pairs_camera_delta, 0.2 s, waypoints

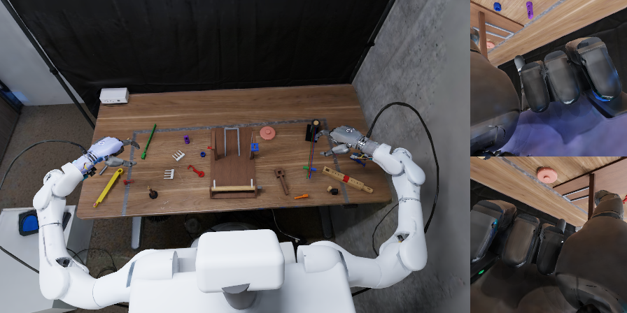R 356 -42 1204, -40 32 86, 25 94 -24, 53, tips -66 -136 238, -64 -200 238, -27 -148 137, -6 -149 133, 15 -156 127. L -404 -2 1169, 45 29 84, 6 -95 30, 52, tips -58 143 231, -60 206 231, -23 156 128, -4 159 124, 14 165 116. Camera 1304, 0 -48 -87

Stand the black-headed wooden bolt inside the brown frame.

R: position x=+0 y=-2 z=-1 rotation rx=+0.1 ry=-0.1 rz=+0.1 grip=-1 | L: position x=-5 y=+5 z=+0 rotation rx=+1.8 ry=-2.5 rz=+1.9 grip=-1
